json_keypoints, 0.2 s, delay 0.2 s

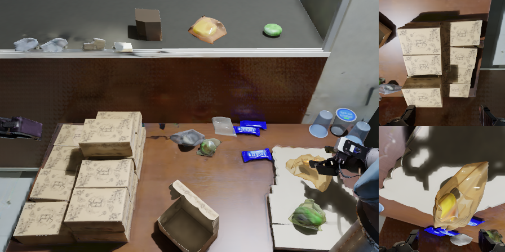R 554 -397 111, 58 49 -65, -64 77 0, 83. L 374 360 425, 50 -2 -87, 2 100 -1, 88. Camera -1 3 862, 68 2 -74, 1 -100 -1
{"right": {"points": [484.3, -456.1, 188.6, 587.5, -437.0, 110.7, 521.3, -357.6, 111.1]}, "left": {"points": [314.0, 362.7, 528.7, 375.1, 414.0, 424.2, 372.8, 306.5, 425.4]}}

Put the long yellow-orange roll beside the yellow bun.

{"right": {"points": [479.8, -457.1, 185.3, 583.4, -437.6, 108.1, 516.8, -358.4, 108.0]}, "left": {"points": [314.0, 362.7, 528.8, 375.1, 414.1, 424.3, 372.8, 306.5, 425.4]}}
